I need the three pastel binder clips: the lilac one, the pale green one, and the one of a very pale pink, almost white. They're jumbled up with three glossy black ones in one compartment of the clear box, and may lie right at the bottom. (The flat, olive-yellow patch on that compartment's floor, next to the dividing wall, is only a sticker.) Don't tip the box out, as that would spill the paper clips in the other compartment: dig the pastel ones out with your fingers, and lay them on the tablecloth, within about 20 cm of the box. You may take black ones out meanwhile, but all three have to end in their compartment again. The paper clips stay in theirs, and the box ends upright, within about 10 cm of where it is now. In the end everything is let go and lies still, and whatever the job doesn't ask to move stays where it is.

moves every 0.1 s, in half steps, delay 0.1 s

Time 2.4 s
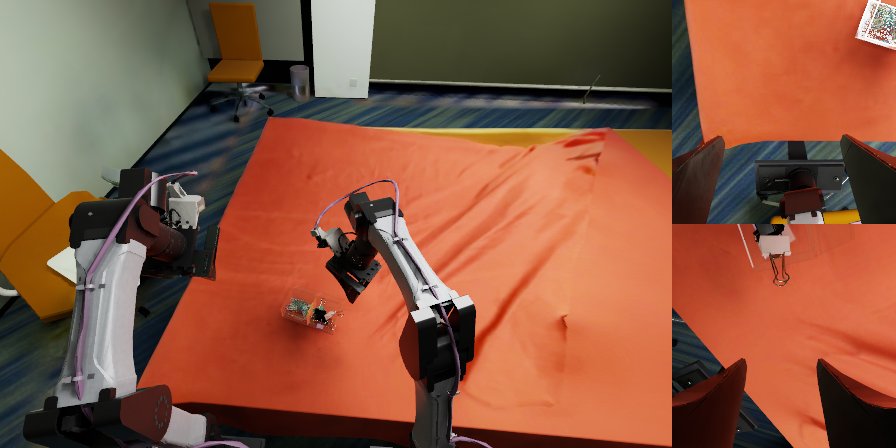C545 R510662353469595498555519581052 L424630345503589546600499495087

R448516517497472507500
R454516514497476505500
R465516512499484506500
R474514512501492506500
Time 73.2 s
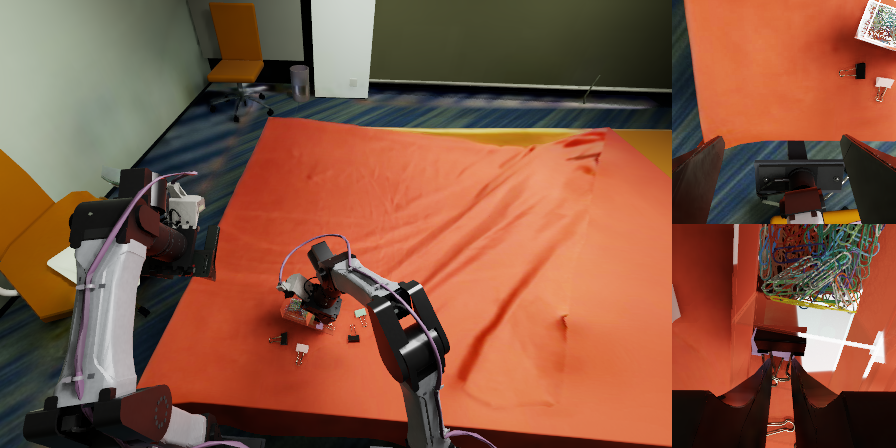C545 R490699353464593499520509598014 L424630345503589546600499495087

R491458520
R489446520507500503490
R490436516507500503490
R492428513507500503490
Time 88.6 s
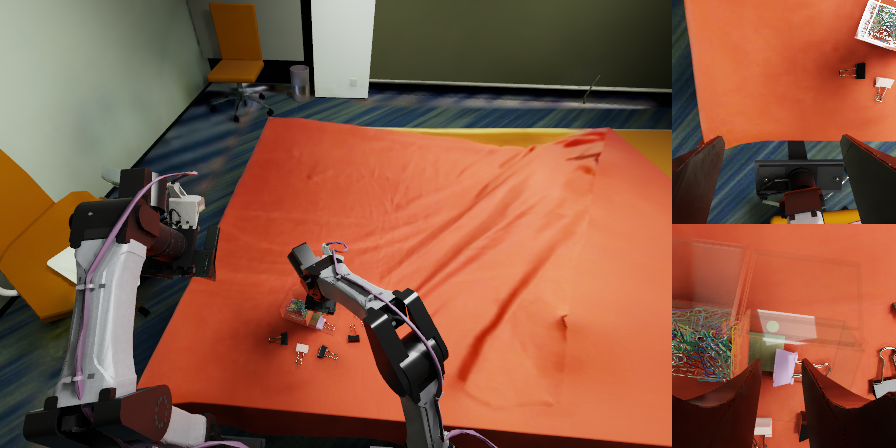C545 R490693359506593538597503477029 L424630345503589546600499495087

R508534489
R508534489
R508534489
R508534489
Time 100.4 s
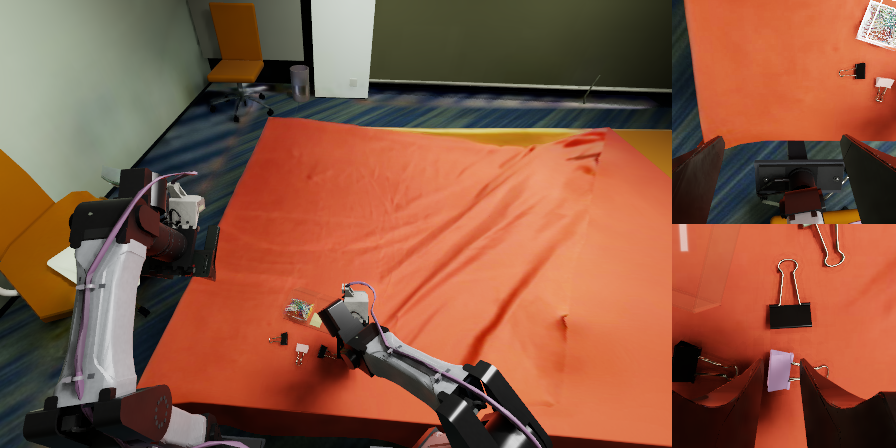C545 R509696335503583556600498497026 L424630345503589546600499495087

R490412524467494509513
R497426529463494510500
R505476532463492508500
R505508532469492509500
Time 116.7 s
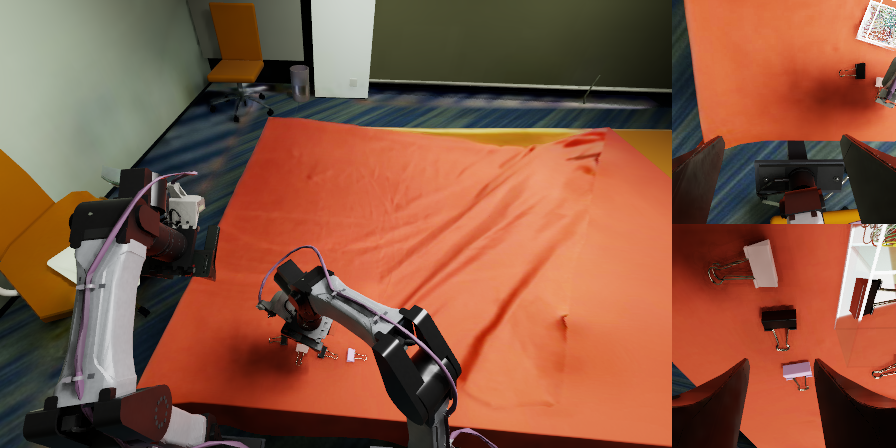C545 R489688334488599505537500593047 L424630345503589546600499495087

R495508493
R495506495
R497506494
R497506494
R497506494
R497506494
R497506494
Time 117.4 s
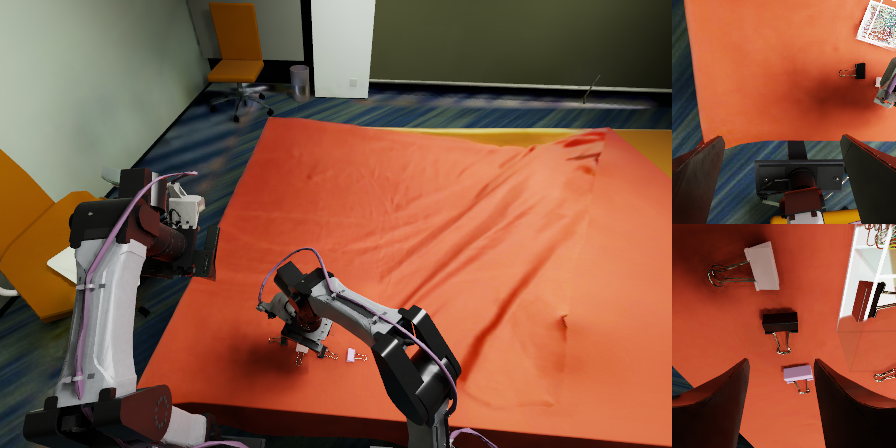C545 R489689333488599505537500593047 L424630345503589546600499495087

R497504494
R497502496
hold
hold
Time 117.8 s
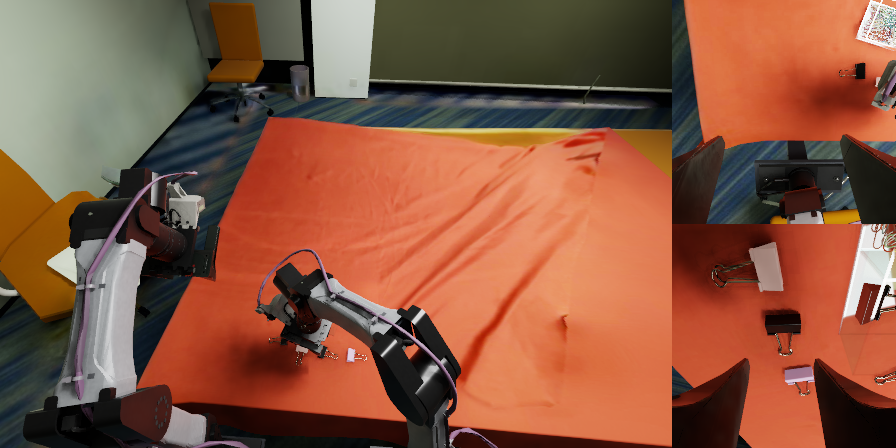C545 R488689333487599505535500594047 L424630345503589546600499495087

hold
R494520503
R491536506500500502500
R494540501
R499544496
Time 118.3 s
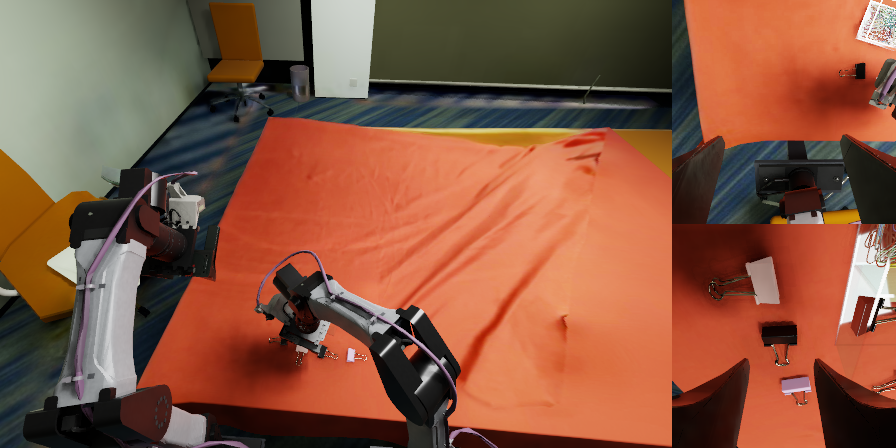C545 R487691334485599507535499594047 L424630345503589546600499495087

R501540496495502497500
R502536498
R502530498
R502528498
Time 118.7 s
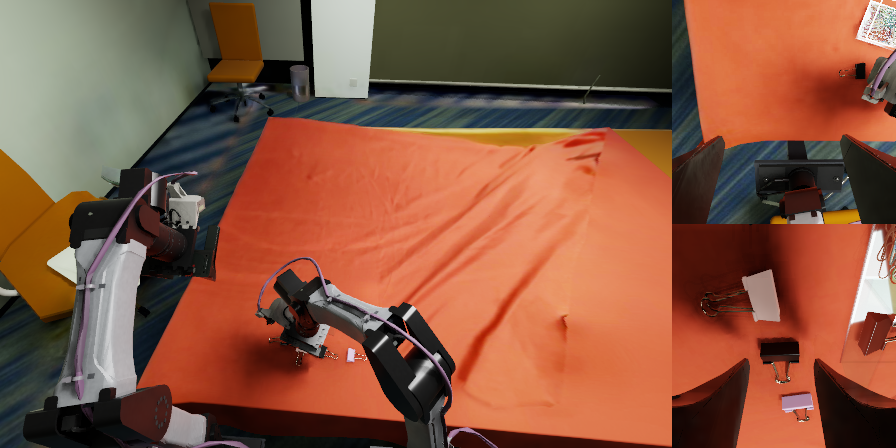C545 R487696334485599506534499594047 L424630345503589546600499495087

R501528496
R503530495
R503530495
R503522495
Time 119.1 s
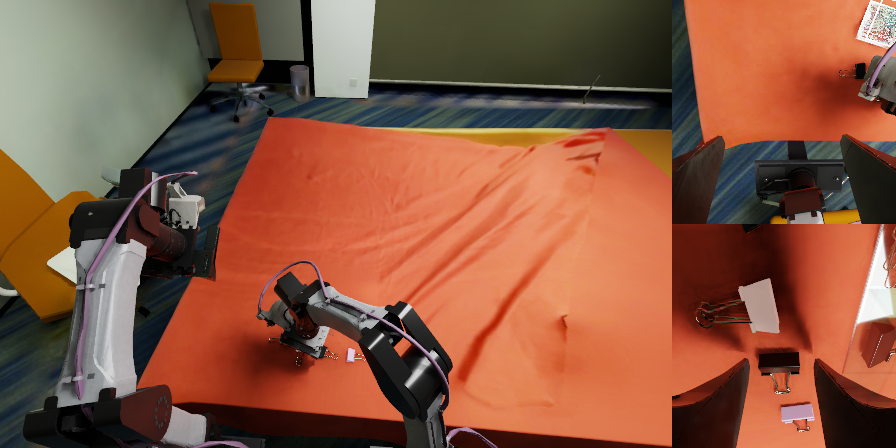C545 R486699334485599506534499594048 L424630345503589546600499495087

R503516495
R504512497
R504512497
R504512497
R502510498
R502510498
R502510498
R502510498
R502510498
R502510498
R502508498
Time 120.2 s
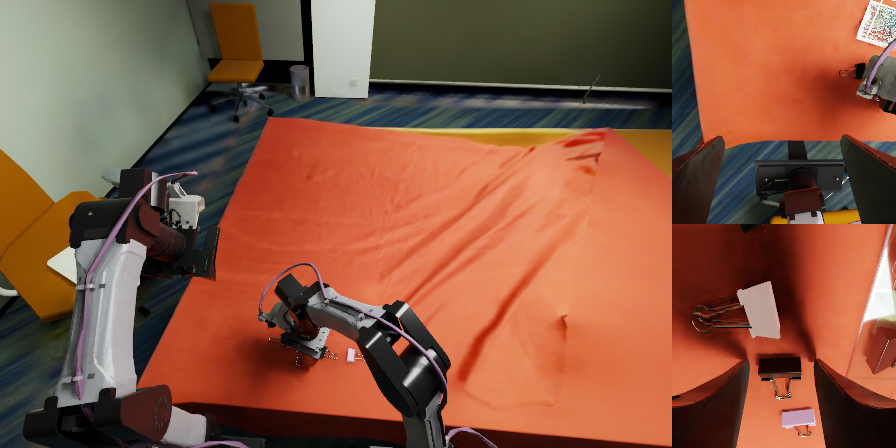C545 R487700334485599506534500594048 L424630345503589546600499495087

R502506498
hold
hold
hold
R500500500498500500460
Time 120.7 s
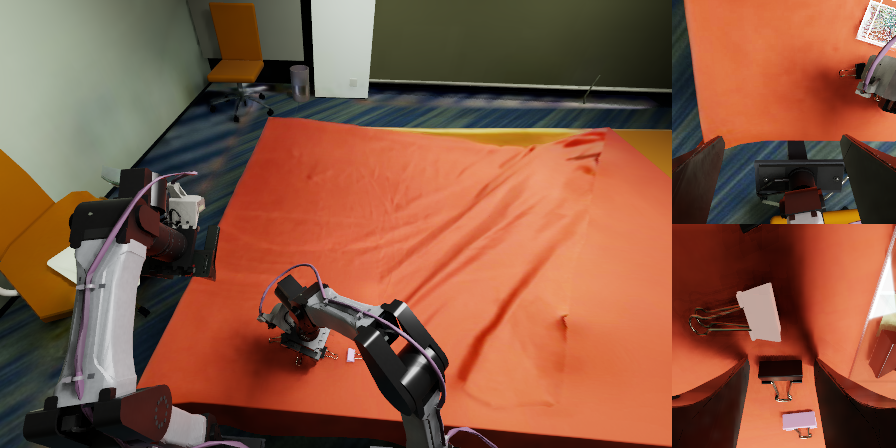C545 R487701334486599505534500594048 L424630345503589546600499495087

R500500500500500500460
R500500500500500500470
R500500500500500500471
R500500500500500500471
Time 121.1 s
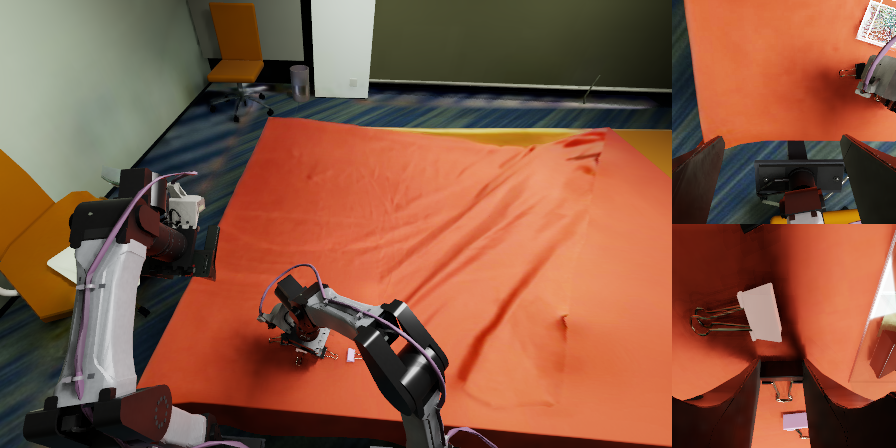C545 R487701334486599505535500594030 L424630345503589546600499495087

hold
R497474505
R492448511
R486408514501500504490
R481380521504500510490
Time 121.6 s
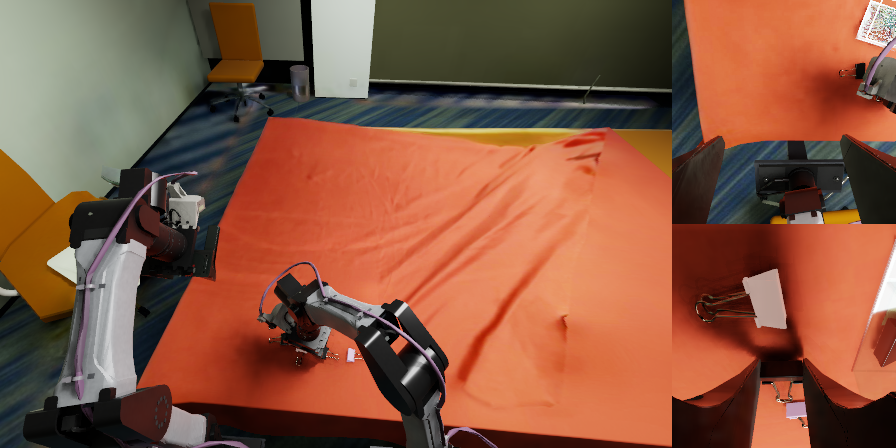C545 R488698333489599502535502594030 L424630345503589546600499495087

R485364531506500513490
R488354540508500515490
R493382568511500516490
R503418591510500515490
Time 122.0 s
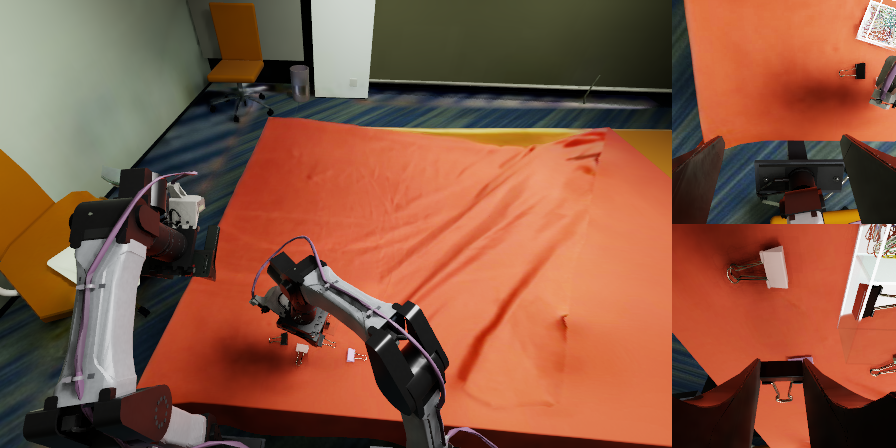C545 R486683334488599499535505594030 L424630345503589546600499495087

R513456591506498509490
R513498581501496504490
R509516567501494504490
R505516558501494506490
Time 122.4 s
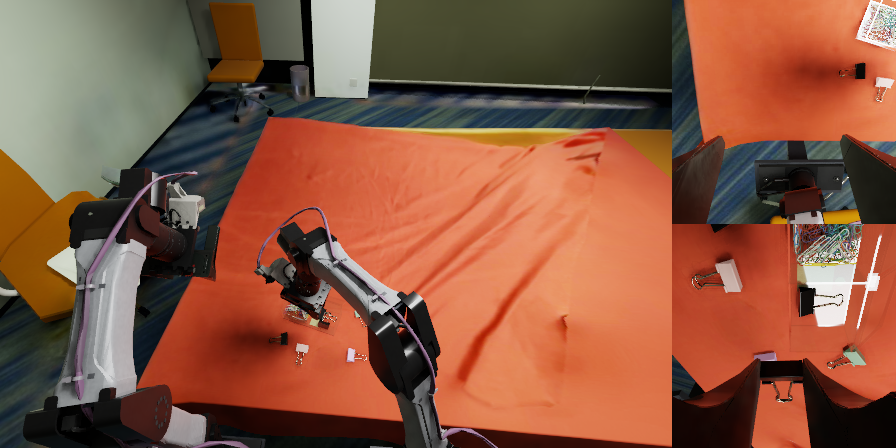C545 R486676348483598502537504593030 L424630345503589546600499495087

R506510550501494506490
R502498538503496506490
R501500528505496505490
R497502521505496503490
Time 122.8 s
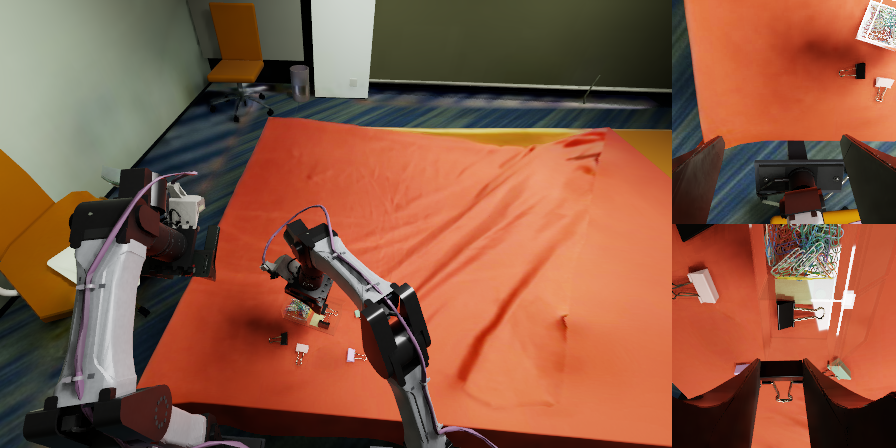C545 R487680354482598500536507593030 L424630345503589546600499495087

R497506521505498503490
R501510518
R501512516
R504514513
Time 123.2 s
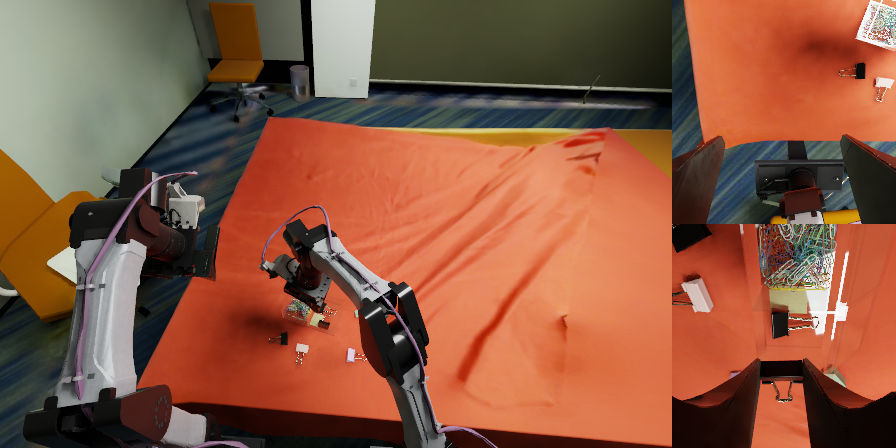C545 R486681355481598501535506594030 L424630345503589546600499495087

R506518511
R507516507
R507512507
R507506507
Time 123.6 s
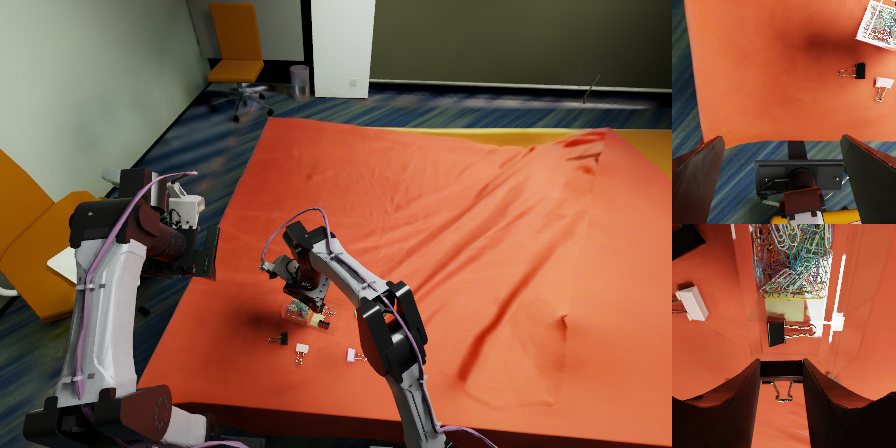C545 R485683356481598502535505594030 L424630345503589546600499495087

R507502507
R507502507
R507502507
R507502507
R507502507
R507502507
R505500505
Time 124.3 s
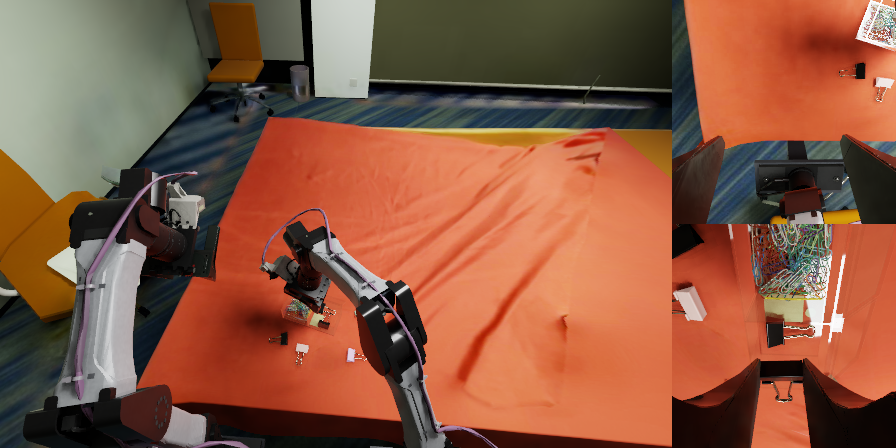C545 R486684357481598501535506594030 L424630345503589546600499495087

hold
hold
hold
R500508500506500511490
R500520500511500520490
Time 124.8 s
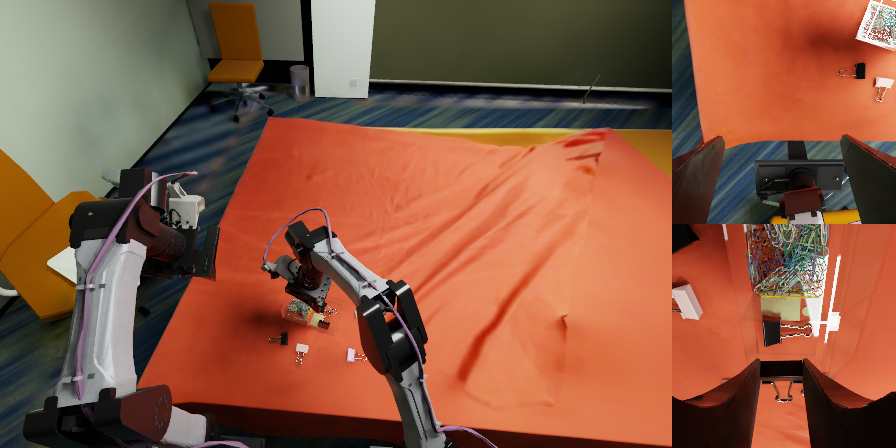C545 R486684357481598501534506594030 L424630345503589546600499495087

R508520489507500515490
R506496489506500511490
R496484499510498511490
R496484501510500509490
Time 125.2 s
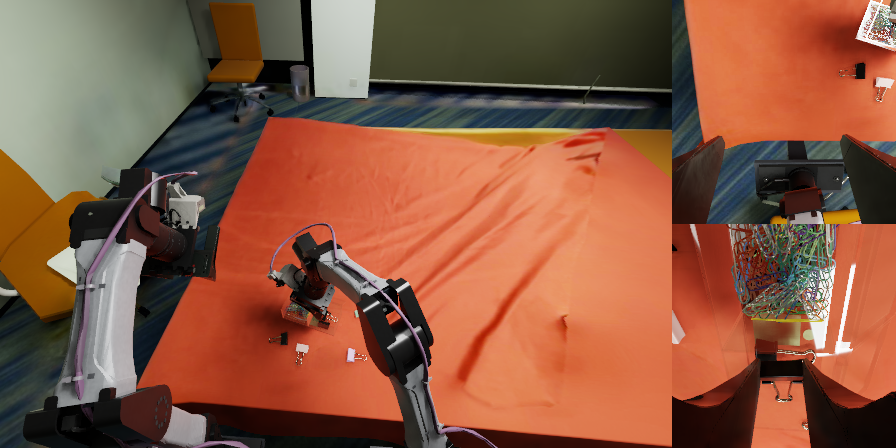C545 R487695357475597502535507594030 L424630345503589546600499495087

R498480498507500507490
R498478500507500505490
R496478503507500505490
R498480502507500505490
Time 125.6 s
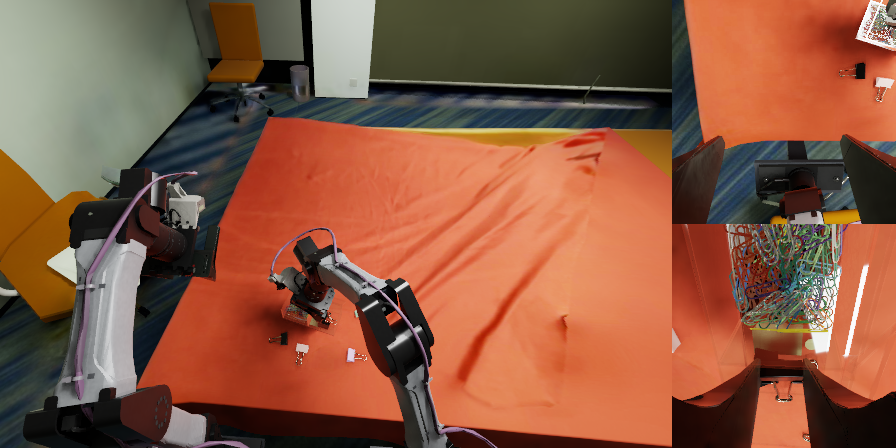C545 R487697356474597503534506594030 L424630345503589546600499495087

R498486500507500505490
R500488500507500505490
R499488496
R499488496502500502514
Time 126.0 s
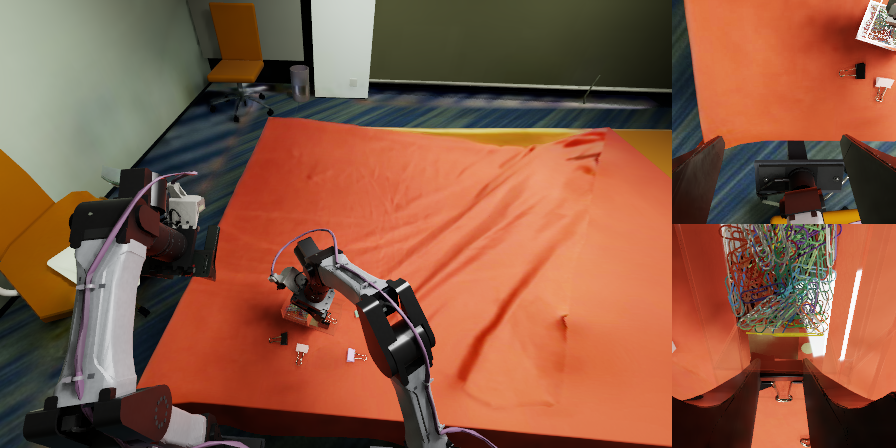C545 R486698357473596505534505594030 L424630345503589546600499495087

R499488496502500502507
R499488496502500502505
R502490498
R502490498
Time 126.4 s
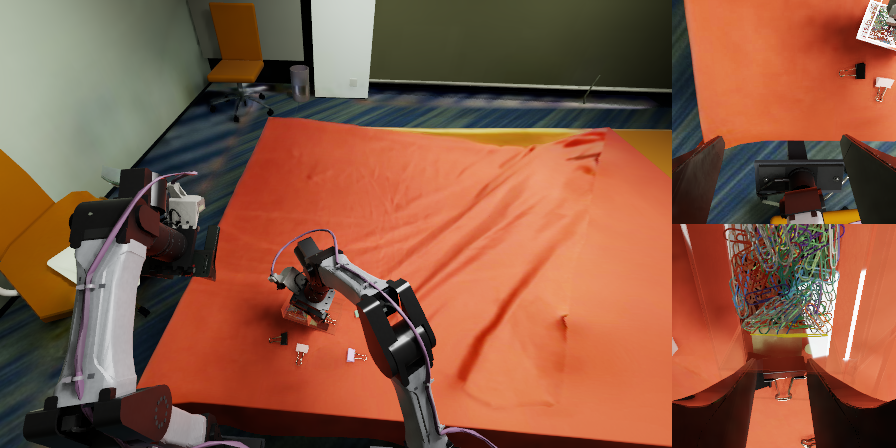C545 R486698357472596505534505594036 L424630345503589546600499495087

R502490498
R502490498
R502490498
R502490498
R502490498
R502490498
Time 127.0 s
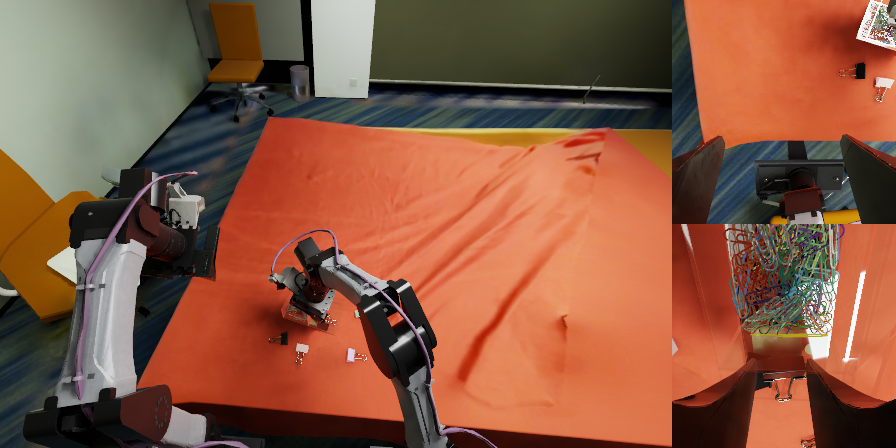C545 R486698357472596505534505594036 L424630345503589546600499495087

R502490500
R500490500
R500490500
R500490502
R498490502
R498490502
R498490502
R498490502
R498490502
R498490502
R498490502
R498490502
R498490502
R498490502
R498490502
R498492502
